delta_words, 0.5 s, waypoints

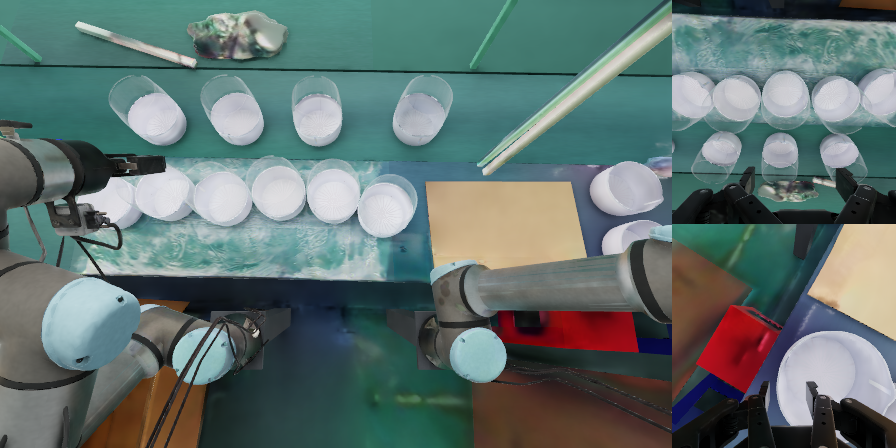R 928 784 60, 0 100 0, -48 0 88, 44. L -360 481 227, -1 88 48, -100 0 -1, 88. Camera 910, 0 97 23, 100 0 0

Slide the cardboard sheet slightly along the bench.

R left 231 down 20 away 5 tipaway 4 cw 16 tipleft 1 close 1
